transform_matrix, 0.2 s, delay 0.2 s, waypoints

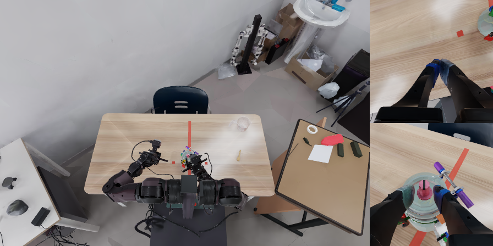R 293 8 125, 83 46 -33, 49 -87 2, 24. L 261 193 185, 41 -11 -91, -27 -96 0, 0. Camera -195 22 1337, 51 1 -86, 2 -100 0
right matrix: 0.278 0.486 0.828 0.293 0.172 -0.874 0.455 0.008 0.945 0.016 -0.326 0.125; gripper: 0.024
left matrix: 0.873 -0.269 0.408 0.261 -0.245 -0.963 -0.110 0.193 0.422 -0.004 -0.906 0.185; gripper: 0.000

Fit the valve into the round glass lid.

right matrix: 0.281 0.486 0.828 0.280 0.168 -0.874 0.456 0.000 0.945 0.012 -0.327 0.142; gripper: 0.025
left matrix: 0.873 -0.273 0.404 0.262 -0.249 -0.962 -0.111 0.192 0.419 -0.004 -0.908 0.185
